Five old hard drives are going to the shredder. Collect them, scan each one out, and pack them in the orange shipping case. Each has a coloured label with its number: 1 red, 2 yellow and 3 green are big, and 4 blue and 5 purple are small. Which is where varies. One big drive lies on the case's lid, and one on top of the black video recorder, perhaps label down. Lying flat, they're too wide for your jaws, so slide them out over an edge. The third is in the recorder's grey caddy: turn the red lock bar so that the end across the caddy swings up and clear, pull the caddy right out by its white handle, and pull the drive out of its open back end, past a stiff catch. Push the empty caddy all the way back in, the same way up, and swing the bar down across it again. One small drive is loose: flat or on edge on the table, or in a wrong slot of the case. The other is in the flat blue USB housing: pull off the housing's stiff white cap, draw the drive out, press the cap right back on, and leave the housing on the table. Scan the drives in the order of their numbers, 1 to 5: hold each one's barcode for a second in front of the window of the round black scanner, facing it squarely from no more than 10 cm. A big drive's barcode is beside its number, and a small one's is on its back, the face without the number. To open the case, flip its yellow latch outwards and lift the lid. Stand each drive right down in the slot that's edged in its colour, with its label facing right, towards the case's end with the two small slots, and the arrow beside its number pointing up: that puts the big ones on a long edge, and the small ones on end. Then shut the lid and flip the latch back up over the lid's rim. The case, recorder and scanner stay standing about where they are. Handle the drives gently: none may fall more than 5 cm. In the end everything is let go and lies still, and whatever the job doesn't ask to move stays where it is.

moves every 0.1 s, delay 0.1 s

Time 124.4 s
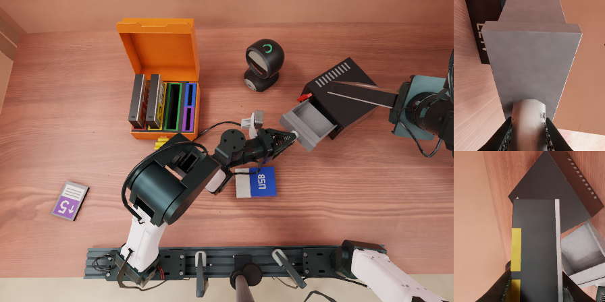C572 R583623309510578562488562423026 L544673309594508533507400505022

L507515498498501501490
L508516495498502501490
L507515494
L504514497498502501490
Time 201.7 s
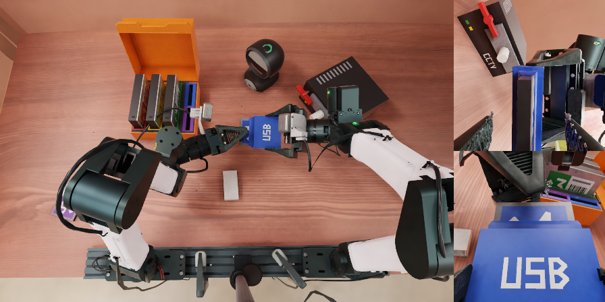C572 R525665309410540514503473596082 L510663309594502534513406470032

L500500500500500500469
L500500500500500500487
L500499500500500500492
L500499499500500500492
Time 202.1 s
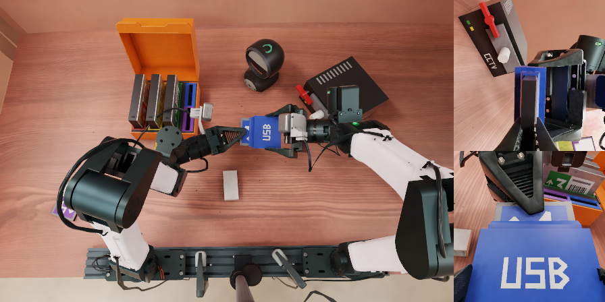C572 R525665309410540514503473596082 L510664309594503534514405471009

L500499500500500500492
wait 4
R503501501 L494499497
R506503501499501500490 L489499495500499500492
R509505501 L483499494
R511507500498501500490 L477498494
R513506501 L474497495
R514505501 L473496495
R513504501 L474495495
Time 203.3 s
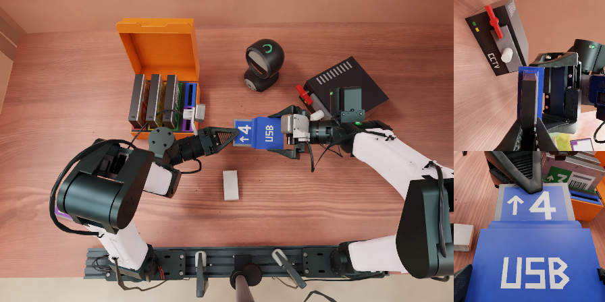C572 R528666308410541515504475597082 L504664308594503535514405472009

R512503502 L476494495
R509502504 L481494495
R507502505 L483494496
R507502505 L484495496
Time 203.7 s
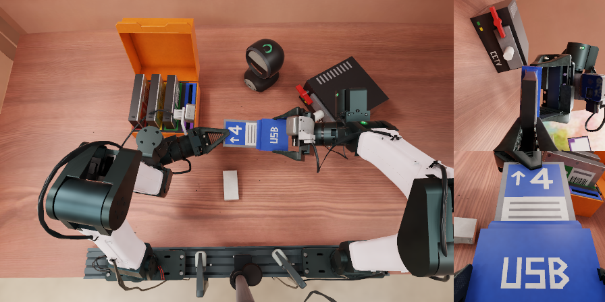C572 R530667307410541515504474597082 L499663308594503534513405473009

R508502506 L484495497
R508502506 L485495497
R506502506 L488495497
R504499506501499501490 L490494499503500500492
